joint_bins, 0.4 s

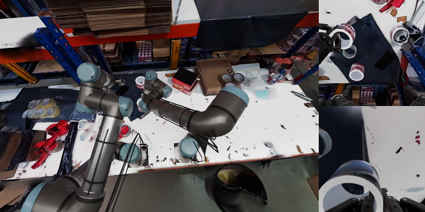R joints -46 -87 -122 -60 109 -75, 340 81 893, -22 23 -95, -86 -50 8, 15. L joints 71 -127 112 -103 -82 -15, 372 236 1171, 49 -1 -87, 3 100 1, 87. Camera -146 -6 1815, 47 -2 -88, -9 -100 -2

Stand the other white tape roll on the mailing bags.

135 105 131 146 122 121 0 128 128 128 128 128 128 255
